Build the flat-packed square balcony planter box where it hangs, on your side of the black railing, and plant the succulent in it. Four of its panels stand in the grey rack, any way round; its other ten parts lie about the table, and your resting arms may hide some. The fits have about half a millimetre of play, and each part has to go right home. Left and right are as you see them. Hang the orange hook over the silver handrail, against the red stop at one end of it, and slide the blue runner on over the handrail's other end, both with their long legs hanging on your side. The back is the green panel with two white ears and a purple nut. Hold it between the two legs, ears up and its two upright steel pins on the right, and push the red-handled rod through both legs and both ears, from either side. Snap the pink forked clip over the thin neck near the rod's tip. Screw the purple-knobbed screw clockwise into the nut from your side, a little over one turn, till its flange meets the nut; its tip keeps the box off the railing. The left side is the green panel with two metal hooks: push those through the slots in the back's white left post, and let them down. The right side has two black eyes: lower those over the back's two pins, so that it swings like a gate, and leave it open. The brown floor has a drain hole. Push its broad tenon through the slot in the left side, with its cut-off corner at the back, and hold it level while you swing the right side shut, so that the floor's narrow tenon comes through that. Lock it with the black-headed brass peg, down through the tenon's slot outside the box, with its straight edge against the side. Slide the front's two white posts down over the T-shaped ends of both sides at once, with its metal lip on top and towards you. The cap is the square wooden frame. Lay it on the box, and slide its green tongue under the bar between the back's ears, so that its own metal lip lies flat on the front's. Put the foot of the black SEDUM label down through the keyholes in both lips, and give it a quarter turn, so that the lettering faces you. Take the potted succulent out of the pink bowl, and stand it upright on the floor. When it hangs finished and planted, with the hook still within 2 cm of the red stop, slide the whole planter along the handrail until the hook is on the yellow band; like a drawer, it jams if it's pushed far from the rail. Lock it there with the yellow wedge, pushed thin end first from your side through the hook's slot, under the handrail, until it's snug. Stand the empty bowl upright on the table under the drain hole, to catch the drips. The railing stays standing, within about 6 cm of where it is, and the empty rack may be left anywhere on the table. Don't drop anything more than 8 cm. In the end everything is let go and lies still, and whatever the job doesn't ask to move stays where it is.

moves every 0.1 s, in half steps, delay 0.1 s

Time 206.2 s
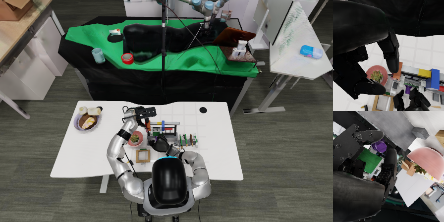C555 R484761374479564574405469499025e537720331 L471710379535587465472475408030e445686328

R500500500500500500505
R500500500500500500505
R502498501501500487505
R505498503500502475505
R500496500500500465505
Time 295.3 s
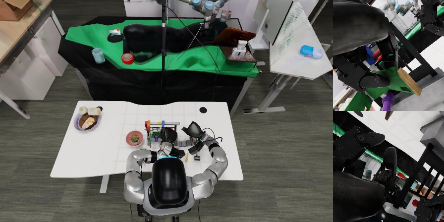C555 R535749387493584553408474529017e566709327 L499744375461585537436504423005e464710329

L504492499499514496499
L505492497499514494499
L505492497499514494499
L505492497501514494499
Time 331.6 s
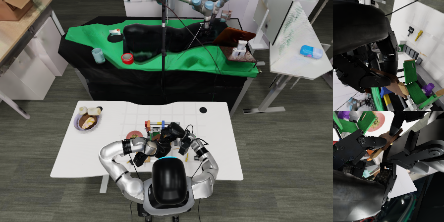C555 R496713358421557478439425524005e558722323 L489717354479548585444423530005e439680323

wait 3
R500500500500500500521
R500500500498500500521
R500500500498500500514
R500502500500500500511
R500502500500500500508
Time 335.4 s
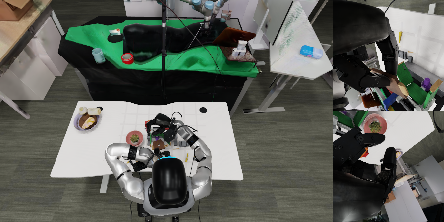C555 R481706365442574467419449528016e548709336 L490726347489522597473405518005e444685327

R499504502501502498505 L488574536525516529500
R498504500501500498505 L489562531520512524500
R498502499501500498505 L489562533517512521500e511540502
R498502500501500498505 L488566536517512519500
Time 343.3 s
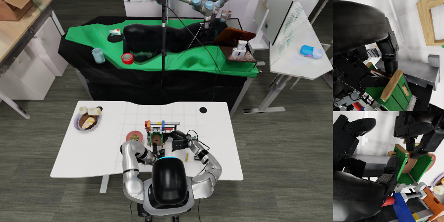C555 R504746364449576460427486567061e561721322 L484752366503497600500400497005e461690334

R499502496500500500505
R501504498500500500505
R501504498500500500505
R501504498500500498505
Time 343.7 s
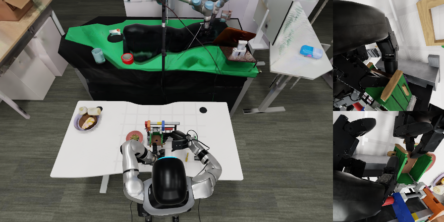C555 R504746364449576460427486567061e561721322 L484752366503497600500400497005e461690334

R501504498500500498505
R500502498500500500505
R500500500500500500505
R500500500500500500505
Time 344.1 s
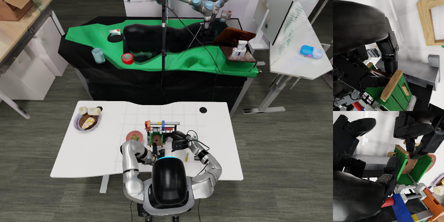C555 R504747364449576460427487567061e561721322 L484752366503497600500400497005e461690334

R500500500500500500505
R500500500500500500505
R500500500500500500505 L500502500500502500521
R500500500500500500505 L500502500500502500521
R500500500500500500505 L500502500500502500514
R500500500500500500505 L500500500500500500510
R500500500500500500505 L500500500500500500508
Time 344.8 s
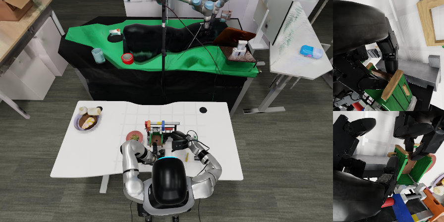C555 R504747364449576460427487567061e561721322 L484752366503497600500400497013e461690334

R500500500500500500505 L500500500500500500506
R500500500500500500505 L500500500500500500505
R500500500500500500505 L500500500500500500505
R500500500500500500505 L500500500500500500505
R515498501500500500505 L499500488500500500505
R527498502500500500505 L498502476500500500505
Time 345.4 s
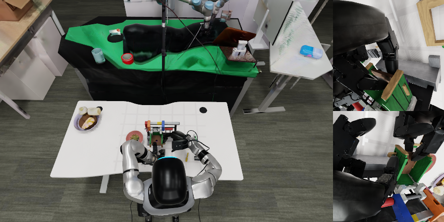C555 R504747364449577460427487567061e561721322 L484752366503497600500400497015e461690334

R525496502500500502505 L499502478498500500505
R513496503501502504505 L497502478499498502505
R504496501499502504505 L497500478
R502496501499502502505 L497500478
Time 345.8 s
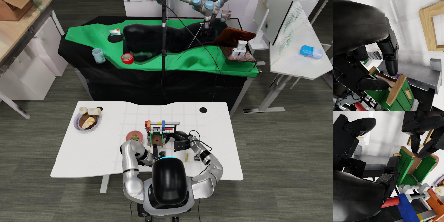C555 R508747364450577461427487567061e563721321 L485752363504497600500400497015e461690334

R503494503499502502505 L499502480
R503496503499502502505 L499502480
R500496502500500502505 L497504480
R500498502500500500505 L499504480
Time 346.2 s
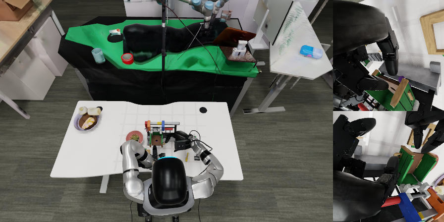C555 R508746364449577461427486567061e563721321 L484752359503497600500400497015e461690334

R500498502500500500505 L499504486
R500500502500500500505 L500502490
R500500502500500500505 L499502494
R500498500500500500505 L499502494
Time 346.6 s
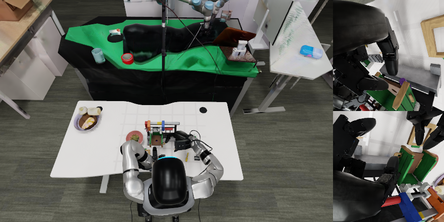C555 R508747364449576461427486567061e563720321 L485752358503497600500400497015e461691334

R498498499500500500505 L499502496
R498498499500500500505 L499502496
R500500500500500500505
R500500500500500500505
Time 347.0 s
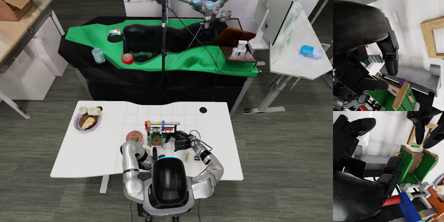C555 R508746364449577461427486567061e563720321 L484752358503497600501400497015e460691334

R500500500500500500505
R500500500500500500505
R500500500500500500505
R500500500500500500505 L488504494496490491512
R500500500500500500505 L479506488492478481512
R500500500500500500505 L474508485488470474510
L476504487489470472507
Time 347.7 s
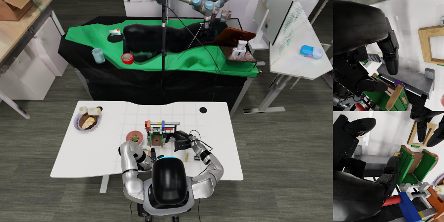C555 R508746364449577461427486567061e563720321 L481753356495501600495400501021e458692333

L478504487489470472506
L478506487489470470505
L481506488489470470505
L481506488489472470505
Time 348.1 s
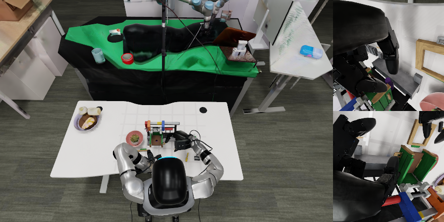C555 R508746364449577461427486567061e563720321 L475755354474511596477403505023e450693331

L483506488489472470505
L481506490489472470505
L484504491489470470500
L484504491489470470500
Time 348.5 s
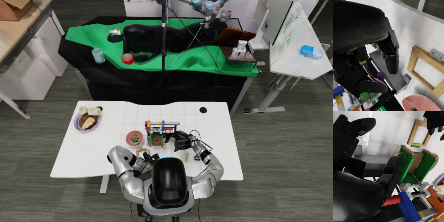C555 R508746364449576461427486567061e563720321 L471756352461522590463407507023e445694328

L484506491487470470500
L484506491489470470500
L486504493489472470500
L485504495489472470500
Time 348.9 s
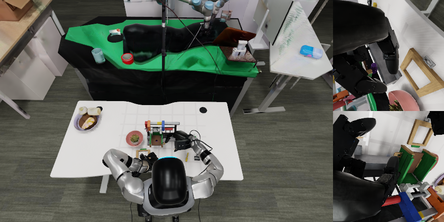C555 R508746364449576461427486567061e563720321 L466757350449536579448415505023e440694324

L485504497491470469500
L485504497491470469500
L484504500491470471500
L484504502491468471500
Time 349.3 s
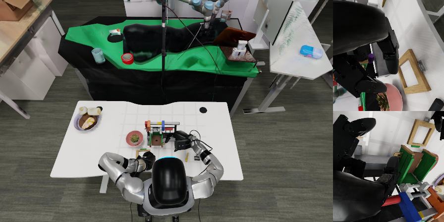C555 R508746364449576461427486567061e563720321 L462759348443552564433426500023e435694320

L484504502491468471500
L482502504491468471500
L482502504491468471500
L482504504491468471500e482504475
